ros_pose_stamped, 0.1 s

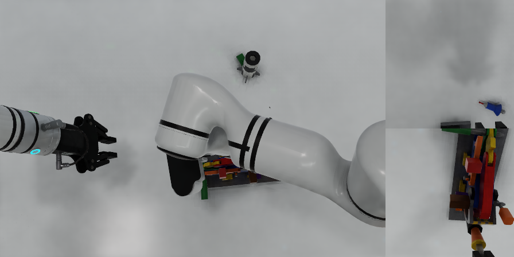R 319 -98 130, 5 -49 -87, 99 12 -1, 8. L 337 191 139, 3 -49 -87, 100 4 1, 19. Camera 168 60 929, 24 -1 -97, -6 -100 0
right_pose: {position: {x: 0.3185, y: -0.0981, z: 0.1303}, orientation: {x: 0.640, y: 0.726, z: -0.171, w: 0.186}}
right_gripper: {position: 0.0077}
left_pose: {position: {x: 0.3371, y: 0.1915, z: 0.1393}, orientation: {x: 0.670, y: 0.697, z: -0.174, w: 0.186}}
left_gripper: {position: 0.0185}

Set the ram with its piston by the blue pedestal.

right_pose: {position: {x: 0.3193, y: -0.0979, z: 0.1302}, orientation: {x: 0.681, y: 0.688, z: -0.180, w: 0.175}}
right_gripper: {position: 0.0000}
left_pose: {position: {x: 0.3371, y: 0.1914, z: 0.1392}, orientation: {x: 0.670, y: 0.697, z: -0.174, w: 0.187}}
left_gripper: {position: 0.0179}
